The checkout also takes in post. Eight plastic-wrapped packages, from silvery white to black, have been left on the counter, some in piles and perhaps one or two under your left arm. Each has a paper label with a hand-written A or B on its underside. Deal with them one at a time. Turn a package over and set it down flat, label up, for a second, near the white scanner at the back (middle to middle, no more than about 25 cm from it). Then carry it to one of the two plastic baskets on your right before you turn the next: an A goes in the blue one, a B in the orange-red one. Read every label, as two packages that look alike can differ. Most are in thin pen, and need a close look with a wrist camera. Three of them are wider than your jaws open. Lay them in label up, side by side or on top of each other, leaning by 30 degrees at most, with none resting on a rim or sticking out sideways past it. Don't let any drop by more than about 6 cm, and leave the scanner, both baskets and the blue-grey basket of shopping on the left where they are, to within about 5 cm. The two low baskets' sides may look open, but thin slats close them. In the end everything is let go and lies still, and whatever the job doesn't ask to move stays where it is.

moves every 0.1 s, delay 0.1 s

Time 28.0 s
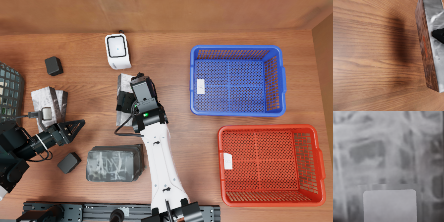C582 R458656280446578532581558497077 L416648256560561552573432495097

R523526511511488453490 L456501458509529552500
R522524509509491460490 L458501449505534548500
R519518509508492466490 L460501443502538545500
R515517507507494475490 L464501443500539538500
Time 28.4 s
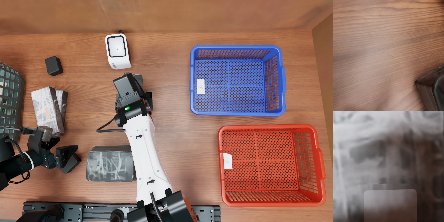C582 R462663282477592532597521511077 L404651236540585535591470470097

R512518506506496481490 L468500445498539533500
R508520503504497487490 L474500459499532525500
R506523499502498491490 L480500472500526519500
R504521495500498493490 L485500485500516513500
